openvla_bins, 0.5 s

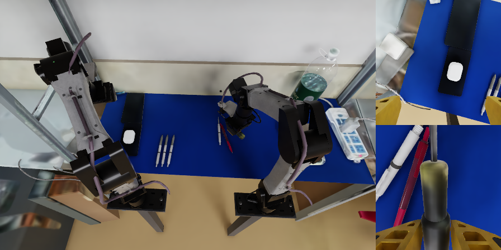R 199 16 903, -1 48 88, 80 -52 29, 23. L -297 -82 709, -8 16 98, 98 -18 11, 76. Camera 828, -1 -54 -84

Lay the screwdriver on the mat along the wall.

128 80 136 145 122 66 43 128 128 128 128 128 128 209
